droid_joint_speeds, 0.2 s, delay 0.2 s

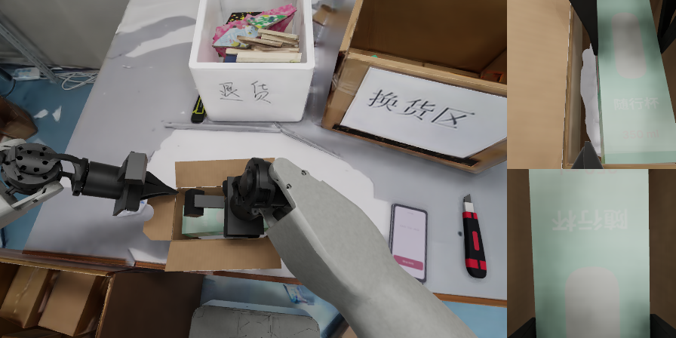R joints -19 -22 46 102 41 -40 83, 436 48 105, -4 36 -93, 99 13 1, 61. L joints 26 63 -55 -105 30 12 44, 461 167 157, 9 -75 -65, -99 -11 0, 0. Camera 337 -30 615, 37 8 -92, 10 -99 -5

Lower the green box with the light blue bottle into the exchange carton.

[-0.09, -0.03, 0.00, 0.14, 0.04, -0.13, 0.20, 0.37, 0.00, 0.00, 0.00, 0.00, 0.00, 0.00, 0.00, 1.00]
